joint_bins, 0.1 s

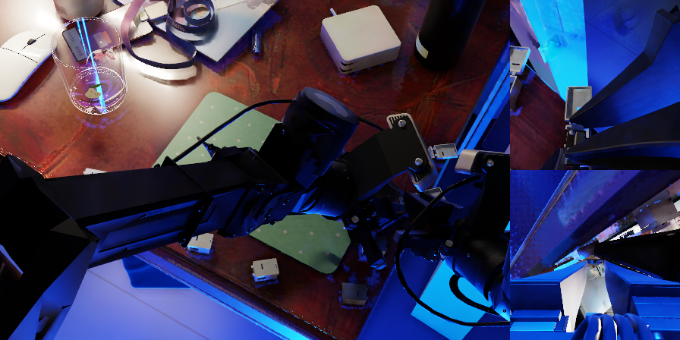R joints 8 97 23 51 -17 20, 378 -193 26, 81 42 -41, -23 87 43, 17. L joints -45 135 95 0 23 21, 382 -173 15, 21 -78 -59, -97 -25 0, 15. Camera 0 1 704, 52 -2 -85, 1 -100 3

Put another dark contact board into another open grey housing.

128 128 128 128 127 128 36 128 128 128 128 128 128 16
